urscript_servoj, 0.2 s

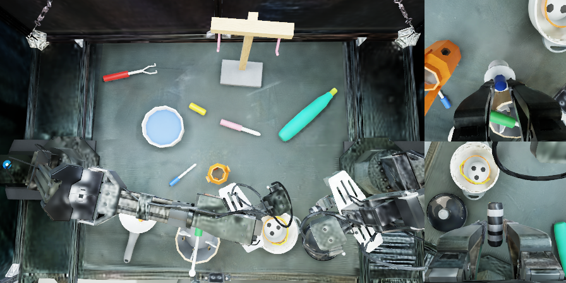R joints 17 -34 34 3 71 -8, -82 -240 214, -13 28 -95, 90 43 0, 19. L joints -11 40 -40 0 91 -37, -105 -44 121, 0 1 -100, -90 -43 -1, 14. Camera -3 -5 843, 11 3 -99, 1 -100 -3
servoj([0.3040, -0.6009, 0.6019, 0.0465, 1.2377, -0.1362]) # right
rq_move(182) # right
servoj([-0.1943, 0.6925, -0.7014, -0.0023, 1.5939, -0.6542]) # left
rq_move(200) # left

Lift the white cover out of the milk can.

rq_move(255) # right
servoj([-0.2145, 0.7132, -0.6421, -0.0074, 1.5019, -0.6711]) # left
rq_move(255) # left
